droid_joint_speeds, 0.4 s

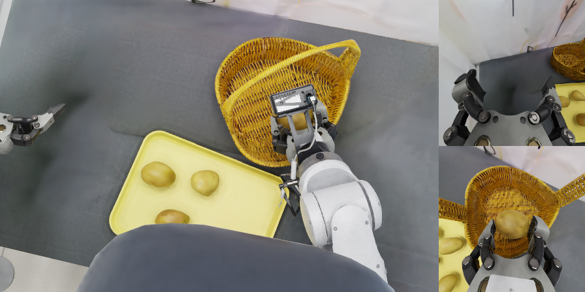R joints -89 -81 68 -112 -87 -4 52, 427 -68 110, 68 33 -65, 48 -88 6, 72. L joints 118 -86 -123 -125 64 -38 -21, 350 357 229, 93 -23 -28, -24 -97 0, 121. Camera 191 13 1034, 16 4 -99, 23 -97 0

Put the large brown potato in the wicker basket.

[0.28, -0.19, -0.04, 0.50, -0.13, 0.15, -0.12, 0.75, 0.00, 0.00, 0.00, 0.00, 0.00, 0.00, 0.00, 0.00]
